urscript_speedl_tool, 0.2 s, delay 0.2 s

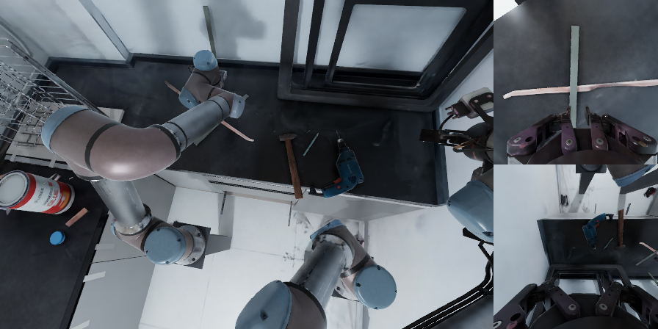R 426 539 234, 10 87 48, -98 1 18, 87. L -193 910 588, 2 100 4, -74 -1 68, 33. Camera 967, -9 95 31, 100 9 0

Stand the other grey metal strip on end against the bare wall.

speedl(in_tool([0.000, 0.000, 0.000, 0.00, 0.00, 0.00]), a=5) # right
rq_move(0) # right
speedl(in_tool([-0.001, -0.001, 0.004, 0.00, 0.00, 0.00]), a=5) # left
rq_move(161) # left
